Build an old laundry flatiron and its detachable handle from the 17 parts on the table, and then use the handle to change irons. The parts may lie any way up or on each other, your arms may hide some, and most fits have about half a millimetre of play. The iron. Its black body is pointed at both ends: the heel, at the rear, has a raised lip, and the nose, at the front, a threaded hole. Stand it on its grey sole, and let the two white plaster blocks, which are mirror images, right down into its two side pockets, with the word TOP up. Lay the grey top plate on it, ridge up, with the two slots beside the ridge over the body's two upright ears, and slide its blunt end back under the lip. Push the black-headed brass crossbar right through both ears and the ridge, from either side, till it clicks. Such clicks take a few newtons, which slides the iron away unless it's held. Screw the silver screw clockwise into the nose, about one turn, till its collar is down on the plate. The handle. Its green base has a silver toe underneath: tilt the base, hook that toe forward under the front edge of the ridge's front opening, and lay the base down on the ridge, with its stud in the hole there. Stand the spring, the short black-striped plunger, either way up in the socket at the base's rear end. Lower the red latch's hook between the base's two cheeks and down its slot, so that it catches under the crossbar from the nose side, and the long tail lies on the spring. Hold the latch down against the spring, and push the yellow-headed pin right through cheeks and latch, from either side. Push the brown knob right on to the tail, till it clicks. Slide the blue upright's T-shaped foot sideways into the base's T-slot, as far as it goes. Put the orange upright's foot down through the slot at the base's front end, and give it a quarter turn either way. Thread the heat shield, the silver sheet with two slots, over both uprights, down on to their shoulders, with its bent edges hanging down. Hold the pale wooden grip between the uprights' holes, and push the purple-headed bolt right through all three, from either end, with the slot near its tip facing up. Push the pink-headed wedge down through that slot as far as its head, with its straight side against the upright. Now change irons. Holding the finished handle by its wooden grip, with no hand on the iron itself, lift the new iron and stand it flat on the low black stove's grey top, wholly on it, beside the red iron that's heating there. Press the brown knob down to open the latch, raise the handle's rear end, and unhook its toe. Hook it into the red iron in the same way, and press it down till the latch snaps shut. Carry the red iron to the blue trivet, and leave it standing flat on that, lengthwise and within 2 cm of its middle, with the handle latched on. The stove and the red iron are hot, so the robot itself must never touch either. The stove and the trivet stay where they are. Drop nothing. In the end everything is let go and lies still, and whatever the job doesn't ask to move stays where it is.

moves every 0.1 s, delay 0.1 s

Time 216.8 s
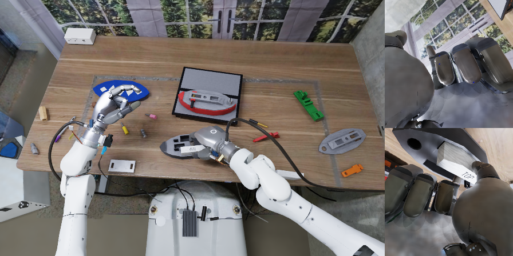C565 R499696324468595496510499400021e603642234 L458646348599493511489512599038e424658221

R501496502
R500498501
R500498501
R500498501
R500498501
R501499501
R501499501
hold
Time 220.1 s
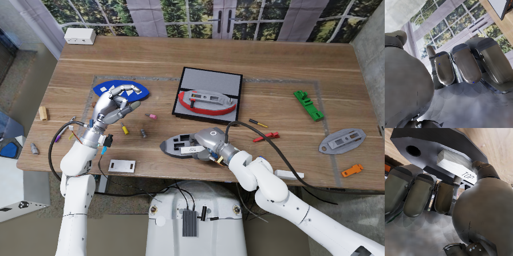C565 R499700325468595498509501400021e602643233 L458646348599493511489512599038e424658221

R500500500500500500518
R500500500500500500513
hold
hold
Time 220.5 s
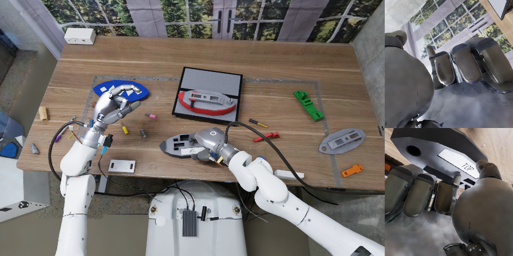C565 R499700325468595499509502400034e602643233 L458646348599493511489512599038e424658221

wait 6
R502491500
R503481500
R509469500499500500500
R513461499498500500500
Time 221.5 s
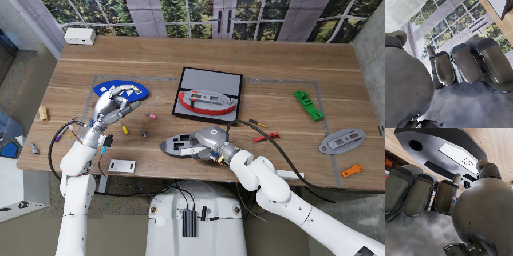C565 R500696324468595498509501400034e604641233 L458646348599493511489512599038e424658221

R525455496496501498500
R533452492494501496500
R539450491493501496505
R540448491493500496505
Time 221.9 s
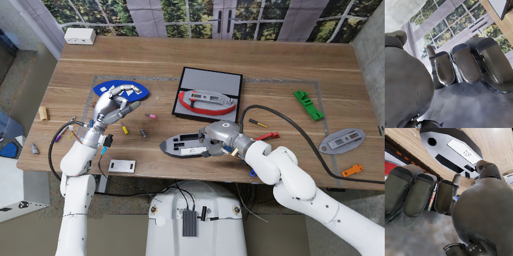C565 R510679320471595488509490401035e612631233 L458646348599493511489512599038e424658221

R544450492494501495500
R546452492495502495500
R552462491495502495500
R556469489496503495500
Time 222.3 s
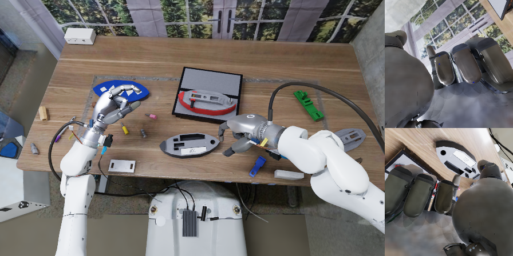C565 R527661314476594476508478403038e621618229 L458646348599493511489512599038e424658221

R561484489497505496500e496509455
R563496488498506498500
R562511487499507499500
R561520487500507499500
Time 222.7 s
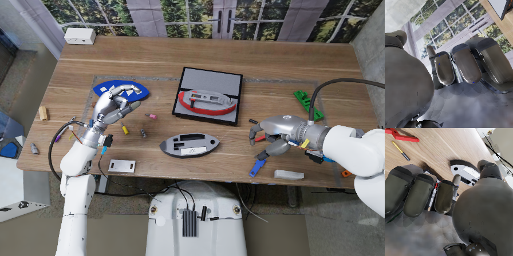C565 R549656309479594474502474404038e619619212 L458646348599493511489512599038e424658221

R556531487502507501506
R553537489505508502506
R543547490508508504506
R534554492510507505505
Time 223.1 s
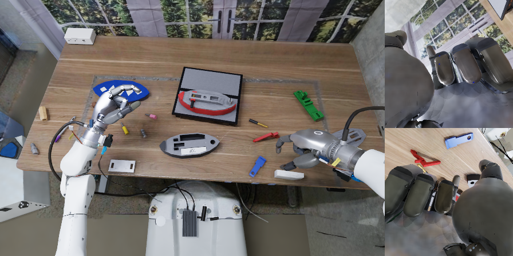C565 R570668305476596483494481402043e611625193 L458646348599493511489512599038e424658221

R522556493510506506500
R514553495510505506500
R507541496508504506500
R505531497506503505500
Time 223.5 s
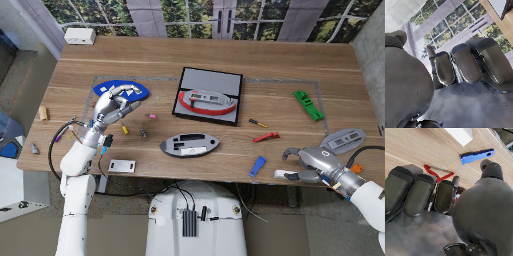C565 R580688304469595501487497401046e601630183 L458646348599493511489512599038e424658221

R503514501504501502500
R501505501
R499499502
hold
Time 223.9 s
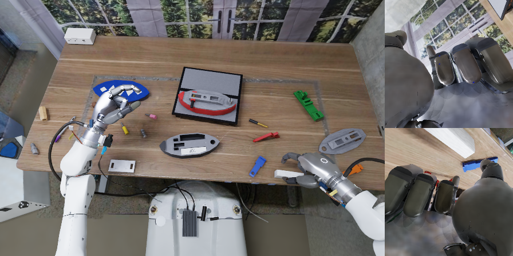C565 R581694303466594506486501401046e598633183 L458646348599493511489512599038e424658221

hold
R501507501500500500496
R502514501
R503520501
R502521501
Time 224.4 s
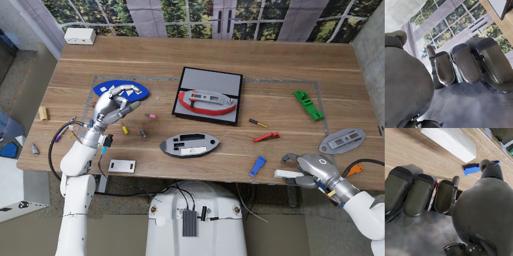C565 R581698304466594506486501401045e598634184 L458646348599493511489512599038e424658221

R501518501
R499514501
R498511501500500500489
R498510501500500500489
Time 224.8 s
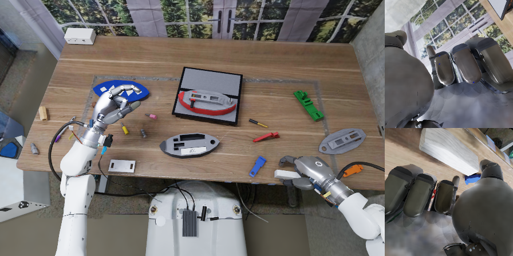C565 R582704304466594506485501401041e598636186 L458646348599493511489512599038e424658221

R498506501
R499502501
R500500501500500501468
R500500500500500501468
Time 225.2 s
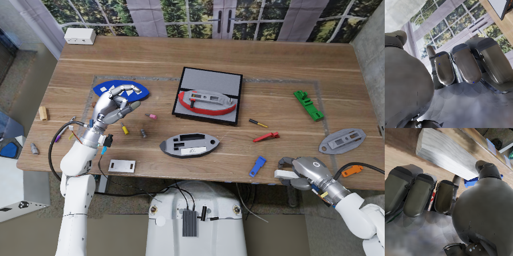C565 R581706304466594506486501401027e597636187 L458646348599493511489512599038e424658221

R500500500500500500483
R500500500500500500483
R500500500500500500483
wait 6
L509503495499500505500
L517505491498500510500
L530507482496500517500
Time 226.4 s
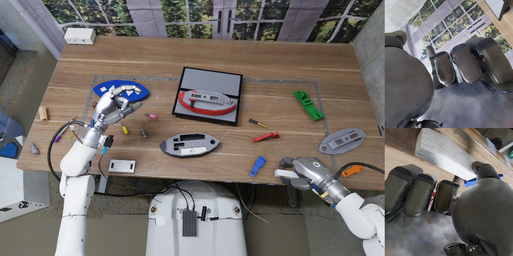C565 R581706304466594506486501401021e597636187 L460646347599498512488512599038e423658219

L539509477494499522500
L542507473500498525500
L542505472506498526500
L536503474511498524500
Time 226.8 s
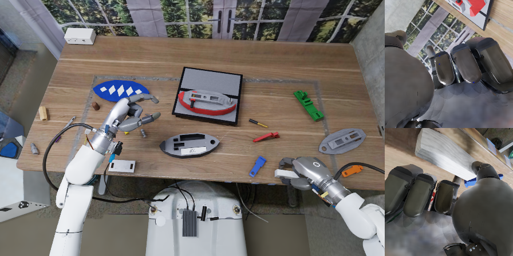C565 R581706304466594506486501401021e597636187 L474651339593532516481509598038e420655207

L530502477515498522500
L524503479518498521500
L522503480519498520500
L520503481520498519500
